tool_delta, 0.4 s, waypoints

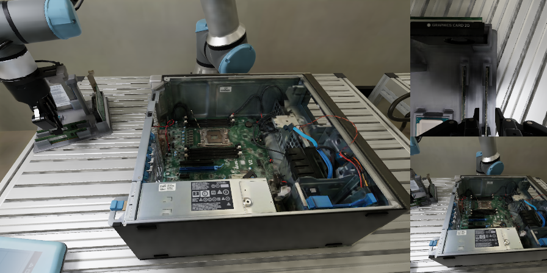R -415 412 427, 0 100 0, 39 0 -92, 25. Camera 469, 1 72 69, 100 -1 0

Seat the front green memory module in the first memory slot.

R501500523500500500500
